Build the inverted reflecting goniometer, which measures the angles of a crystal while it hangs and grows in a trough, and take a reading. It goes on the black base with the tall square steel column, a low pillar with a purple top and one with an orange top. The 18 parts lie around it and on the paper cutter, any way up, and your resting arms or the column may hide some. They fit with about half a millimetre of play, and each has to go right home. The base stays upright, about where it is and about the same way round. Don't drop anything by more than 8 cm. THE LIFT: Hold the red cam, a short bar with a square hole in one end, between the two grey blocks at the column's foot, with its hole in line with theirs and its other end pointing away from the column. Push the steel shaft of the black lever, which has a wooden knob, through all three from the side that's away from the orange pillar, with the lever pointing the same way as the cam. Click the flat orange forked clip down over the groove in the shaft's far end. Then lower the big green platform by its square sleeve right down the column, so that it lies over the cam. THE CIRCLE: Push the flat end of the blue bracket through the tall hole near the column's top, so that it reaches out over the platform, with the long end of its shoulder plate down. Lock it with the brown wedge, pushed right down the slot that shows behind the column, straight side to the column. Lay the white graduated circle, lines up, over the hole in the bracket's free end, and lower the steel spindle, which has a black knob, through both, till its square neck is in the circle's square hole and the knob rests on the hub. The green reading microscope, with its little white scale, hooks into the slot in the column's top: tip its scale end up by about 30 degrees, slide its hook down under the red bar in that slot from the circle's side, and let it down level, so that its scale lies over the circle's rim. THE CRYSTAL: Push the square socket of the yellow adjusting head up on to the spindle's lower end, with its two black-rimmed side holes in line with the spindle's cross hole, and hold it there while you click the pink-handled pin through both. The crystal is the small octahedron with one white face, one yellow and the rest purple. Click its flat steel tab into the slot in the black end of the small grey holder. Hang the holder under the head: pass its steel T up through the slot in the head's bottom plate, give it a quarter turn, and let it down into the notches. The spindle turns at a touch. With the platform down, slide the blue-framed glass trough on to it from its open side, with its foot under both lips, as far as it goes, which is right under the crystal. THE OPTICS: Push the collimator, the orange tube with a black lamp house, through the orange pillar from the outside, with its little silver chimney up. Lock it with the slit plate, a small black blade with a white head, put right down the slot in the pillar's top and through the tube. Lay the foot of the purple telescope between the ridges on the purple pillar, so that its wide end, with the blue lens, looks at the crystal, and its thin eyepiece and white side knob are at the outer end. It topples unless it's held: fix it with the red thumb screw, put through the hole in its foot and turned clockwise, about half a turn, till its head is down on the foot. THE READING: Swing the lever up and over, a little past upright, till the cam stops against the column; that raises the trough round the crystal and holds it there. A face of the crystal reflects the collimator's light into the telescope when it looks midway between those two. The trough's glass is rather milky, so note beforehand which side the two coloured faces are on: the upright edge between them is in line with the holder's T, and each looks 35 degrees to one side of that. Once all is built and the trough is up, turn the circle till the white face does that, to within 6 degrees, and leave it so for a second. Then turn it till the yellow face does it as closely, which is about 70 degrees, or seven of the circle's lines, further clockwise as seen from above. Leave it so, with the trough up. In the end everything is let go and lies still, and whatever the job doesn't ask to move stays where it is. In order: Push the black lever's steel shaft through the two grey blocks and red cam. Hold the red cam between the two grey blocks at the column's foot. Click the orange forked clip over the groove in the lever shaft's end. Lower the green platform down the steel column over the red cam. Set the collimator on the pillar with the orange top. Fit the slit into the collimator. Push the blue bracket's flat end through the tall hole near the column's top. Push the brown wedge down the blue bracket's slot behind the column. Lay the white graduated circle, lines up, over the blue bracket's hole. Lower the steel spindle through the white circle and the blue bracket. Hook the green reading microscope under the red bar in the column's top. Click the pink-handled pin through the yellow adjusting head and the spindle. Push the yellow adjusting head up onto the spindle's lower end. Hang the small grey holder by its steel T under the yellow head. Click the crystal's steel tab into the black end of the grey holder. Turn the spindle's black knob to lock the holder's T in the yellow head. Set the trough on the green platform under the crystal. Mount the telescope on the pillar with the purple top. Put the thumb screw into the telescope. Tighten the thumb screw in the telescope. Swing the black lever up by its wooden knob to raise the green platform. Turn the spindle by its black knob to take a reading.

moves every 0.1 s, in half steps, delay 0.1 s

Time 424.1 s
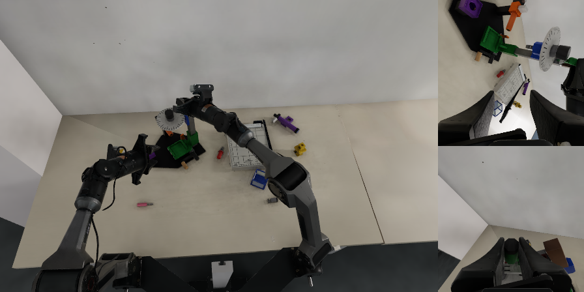C559 R469683405430532564570552550017 L452692358543563565523423559044

R512514512
R513514510
R512514512
R512514512
R513514510
R513514510
R512514512
R512514512
R513514510
R509510508
R508504507
R506502506
R504498505
R506500506
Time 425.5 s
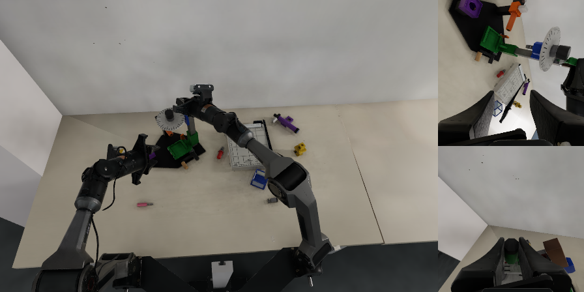C559 R469683406431532565570552549017 L452692358543563565523423559044

R508500507
R509502508
R511502509
R513506510
R513508510
